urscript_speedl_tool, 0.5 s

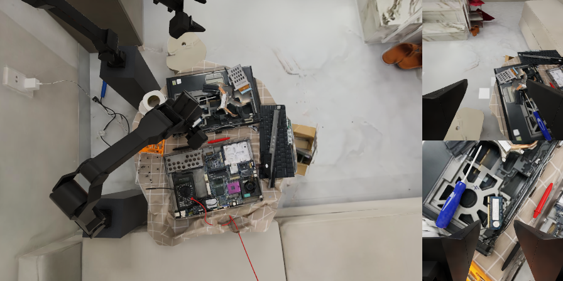R -74 778 181, 26 94 22, 66 0 -75, 49. L -27 564 450, 75 66 -2, -3 0 -100, 86. Camera 849, 0 99 15, 100 0 0

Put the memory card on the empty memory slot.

speedl(in_tool([-0.006, -0.002, 0.038, 0.00, 0.00, 0.00]), a=5) # right
rq_move(109) # right
speedl(in_tool([0.000, 0.000, 0.000, 0.00, 0.00, 0.00]), a=5) # left
rq_move(1) # left
